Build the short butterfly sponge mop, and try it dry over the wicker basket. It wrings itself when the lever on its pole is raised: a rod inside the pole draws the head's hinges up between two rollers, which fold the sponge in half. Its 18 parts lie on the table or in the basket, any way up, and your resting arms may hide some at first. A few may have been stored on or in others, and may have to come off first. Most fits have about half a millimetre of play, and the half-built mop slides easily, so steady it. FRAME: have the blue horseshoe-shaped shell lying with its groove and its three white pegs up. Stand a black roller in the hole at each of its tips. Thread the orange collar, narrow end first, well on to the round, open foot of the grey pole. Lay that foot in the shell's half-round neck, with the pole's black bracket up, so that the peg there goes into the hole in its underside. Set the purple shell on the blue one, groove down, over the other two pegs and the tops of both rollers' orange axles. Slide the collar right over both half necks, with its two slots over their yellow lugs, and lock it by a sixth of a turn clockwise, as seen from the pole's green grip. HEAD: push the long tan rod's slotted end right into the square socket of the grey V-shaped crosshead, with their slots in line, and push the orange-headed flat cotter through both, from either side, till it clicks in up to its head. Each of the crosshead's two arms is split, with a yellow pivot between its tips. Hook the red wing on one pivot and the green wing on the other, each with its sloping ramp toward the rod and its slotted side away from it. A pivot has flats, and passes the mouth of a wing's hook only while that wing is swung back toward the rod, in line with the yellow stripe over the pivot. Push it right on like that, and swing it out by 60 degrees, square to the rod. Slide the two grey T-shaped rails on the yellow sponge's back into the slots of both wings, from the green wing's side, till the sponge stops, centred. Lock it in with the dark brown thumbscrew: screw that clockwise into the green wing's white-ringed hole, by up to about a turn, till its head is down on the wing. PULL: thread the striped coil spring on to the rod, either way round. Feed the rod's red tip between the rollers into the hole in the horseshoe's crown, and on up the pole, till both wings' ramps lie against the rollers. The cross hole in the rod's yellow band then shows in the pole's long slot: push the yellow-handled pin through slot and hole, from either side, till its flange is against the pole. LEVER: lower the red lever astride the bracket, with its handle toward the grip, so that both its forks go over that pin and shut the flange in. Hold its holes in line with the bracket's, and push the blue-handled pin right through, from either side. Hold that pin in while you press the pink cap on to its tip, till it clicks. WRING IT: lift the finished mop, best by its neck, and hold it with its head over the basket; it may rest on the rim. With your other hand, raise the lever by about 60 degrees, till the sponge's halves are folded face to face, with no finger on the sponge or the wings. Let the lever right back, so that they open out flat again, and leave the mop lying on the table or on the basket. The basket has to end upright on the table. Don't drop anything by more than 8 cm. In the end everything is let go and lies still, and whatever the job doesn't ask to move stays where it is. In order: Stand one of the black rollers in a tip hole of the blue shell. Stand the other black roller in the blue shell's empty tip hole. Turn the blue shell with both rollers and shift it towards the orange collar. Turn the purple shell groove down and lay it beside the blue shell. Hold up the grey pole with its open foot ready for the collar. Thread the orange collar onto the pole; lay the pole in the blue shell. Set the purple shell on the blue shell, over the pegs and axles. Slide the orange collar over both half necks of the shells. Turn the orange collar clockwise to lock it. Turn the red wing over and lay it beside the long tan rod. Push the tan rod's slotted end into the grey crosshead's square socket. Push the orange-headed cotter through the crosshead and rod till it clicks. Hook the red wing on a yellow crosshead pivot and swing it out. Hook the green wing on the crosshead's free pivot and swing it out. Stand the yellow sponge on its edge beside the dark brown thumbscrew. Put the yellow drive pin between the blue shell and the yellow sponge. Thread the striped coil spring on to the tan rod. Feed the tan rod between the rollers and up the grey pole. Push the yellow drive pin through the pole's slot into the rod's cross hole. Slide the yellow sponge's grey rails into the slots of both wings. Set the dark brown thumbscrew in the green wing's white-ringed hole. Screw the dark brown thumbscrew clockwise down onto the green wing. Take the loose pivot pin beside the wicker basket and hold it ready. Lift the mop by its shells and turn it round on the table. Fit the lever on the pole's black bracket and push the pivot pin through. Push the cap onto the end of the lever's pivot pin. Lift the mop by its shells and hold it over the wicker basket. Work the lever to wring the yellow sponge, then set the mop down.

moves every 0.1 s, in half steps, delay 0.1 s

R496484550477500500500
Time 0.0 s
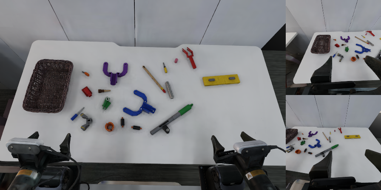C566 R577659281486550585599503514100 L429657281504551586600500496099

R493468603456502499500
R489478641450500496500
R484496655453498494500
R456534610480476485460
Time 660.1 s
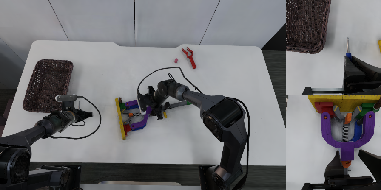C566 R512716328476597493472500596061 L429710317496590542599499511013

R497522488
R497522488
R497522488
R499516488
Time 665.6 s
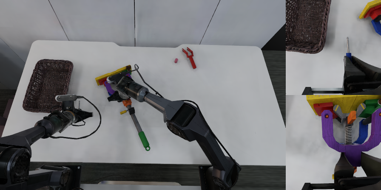C566 R483714342489597522591501541036 L429710317496590543599499511013

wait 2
R500510500
R500518500
R500524500
R498522500
R500528500
R500532498
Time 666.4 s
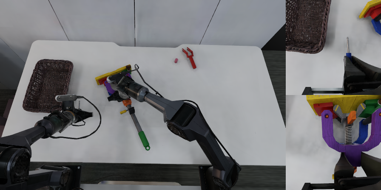C566 R482715342488597523591501542036 L429710317496590543599499511013

R500534498
R500536498
R501536498
R501530498
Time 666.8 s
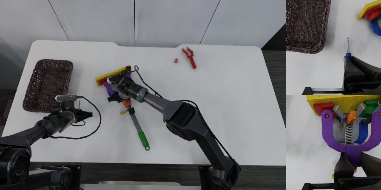C566 R482717343488597523591501542036 L429710317496590543599499511013

R501524498
R501520498
R501520496
R501520496
R501520496
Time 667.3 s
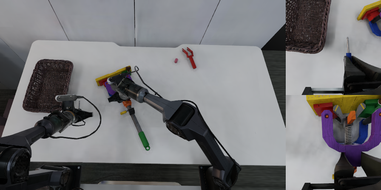C566 R482718343488597523591501542036 L429710317496590543599499511013

R501518496
R501516496
R501510498
R501506498
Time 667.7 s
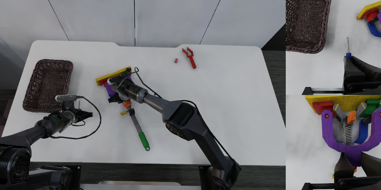C566 R482720342488597523591501542036 L429710317496590543599499511013

hold
hold
R501500498500500500522
R501500498502500500522
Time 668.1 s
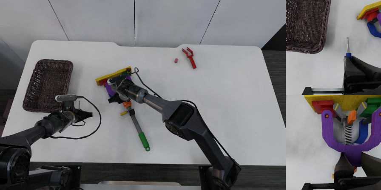C566 R482720342488597523591501542037 L429710317496590543599499511013

R501500498502500500518
R503506495
R502510493
R502508493
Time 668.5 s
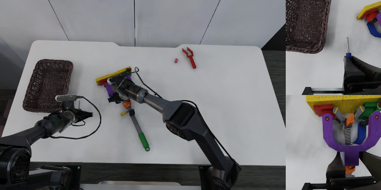C566 R482719343488596525591501542056 L429710317496590543599499511013

R503508495
R501506496
R501506498
R501506498
R502504500
R502504500
R502504500
R502504500
R502504500
hold
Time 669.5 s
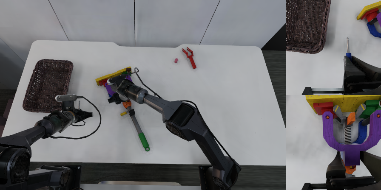C566 R482719342488596524591501542056 L429710317496590543599499511013

hold
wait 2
R504474493
R507450486
R509410485
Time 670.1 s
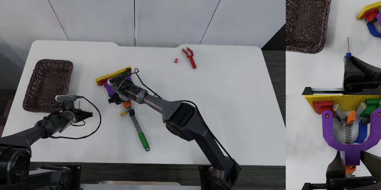C566 R482719342488596524591501542056 L429710317496590543599499511013

R505378488
R535380508505500505500
R562392525512500507500
R577430536515502509500
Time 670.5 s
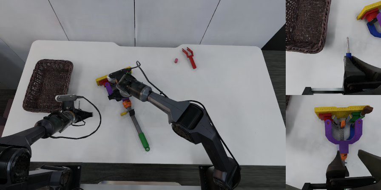C566 R486703341488596526591500542056 L429710317496590543599499511013

R582466547517504510500
R581486549519502510500
R555490537517500508500
R553486538517500508500
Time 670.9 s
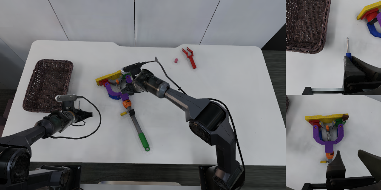C566 R500699347486593533592500539056 L429710317496590543599499511013

R558482539518500508500
R569482544521500509500
R553484538517500508500
R554484540517500508485
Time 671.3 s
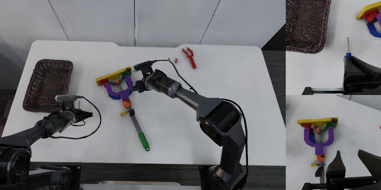C566 R510699352483590540592500539056 L429710317496590543599499511013

R560484540518500508485
R569482544521500509492
R555482537517500508500
R555482537518500508500
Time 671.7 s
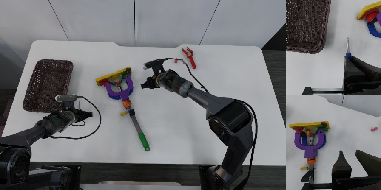C566 R520699358481586547593500538042 L429710317496590543599499511013

R560482540518500508500
R569482544521500509500
R555482537518500506500
R557482537519500503500
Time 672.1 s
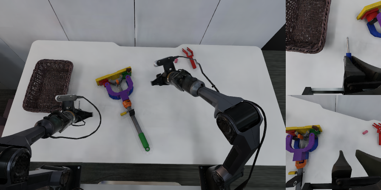C566 R531699363479582553593499537042 L429710317496590543599499511013

R559482538523498500500
R571482544528496497500
R557482535522498498500
R555480536518504508500
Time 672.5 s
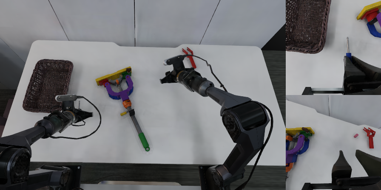C566 R542699369480576561592494538042 L429710317496590543599499511013

R559480538517508516500
R569480542518510522500
R556484533515510517500
R556488531512502514500
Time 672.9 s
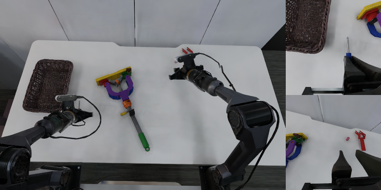C566 R552697374478569569594497533042 L429710317496590543599499511013

R560494534513496509500
R568496538513494509500
R554494532512494505500
R555488536514496507500
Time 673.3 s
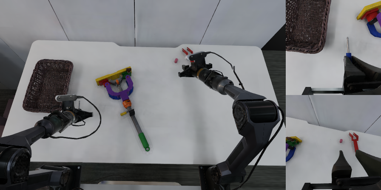C566 R563698379475565572594500533042 L429710317496590543599499511013

R560486540518498508500
R570486546521500509500
R557488537518502506500
R548510533516502504500
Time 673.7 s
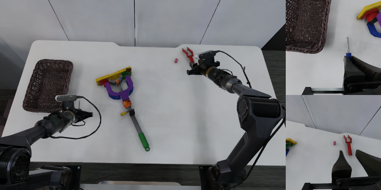C566 R573699384472559576594500534042 L429710317496590543599499511013

R541532533514502505500
R539544531514502505500
R533528525512502505500
R521522519511502503500
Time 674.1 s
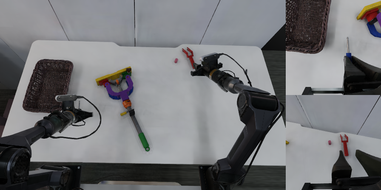C566 R579707387471555578594501535042 L429710317496590543599499511013

R510518516511502501500
R506522515509502502500
R505520513507502502500
R505514513507502502500
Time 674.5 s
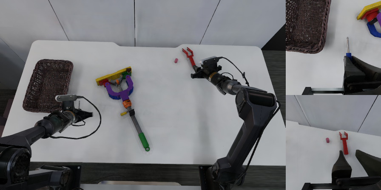C566 R580714388470554579594501535042 L429710317496590543599499511013

R507506513506502500500
R508502514506502500500
R510500514506504500500
R507502513507504502500
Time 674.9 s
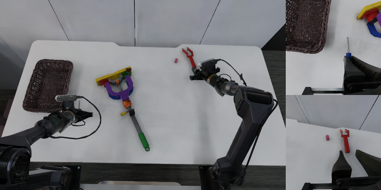C566 R580717388470554579594501535042 L429710317496590543599499511013

R507502513507504502500
R507498513507502502500
R507492513507502502500
R507486513506502500500
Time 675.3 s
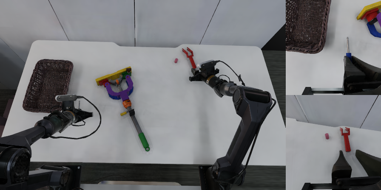C566 R580720388470554579594501535042 L429710317496590543599499511013

R507484513506502500500
R507484513506502500500
R507484513506502500500
R507486511506502500500
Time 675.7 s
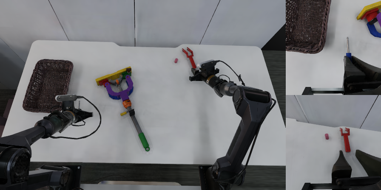C566 R580719388470553579594501535042 L429710317496590543599499511013

R506492507
R503496503
hold
hold
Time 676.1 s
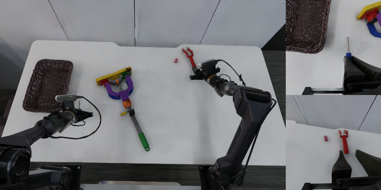C566 R581718389471551581594500534042 L429710317496590543599499511013

hold
R496510517
R491518531
R492522533
R489526528
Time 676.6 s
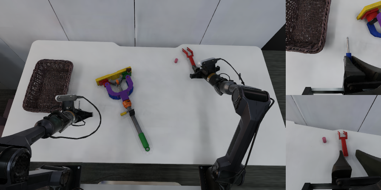C566 R581718393471550582594499534042 L429710317496590543599499511013

R489526521
R488524518
R490518511
R492516508
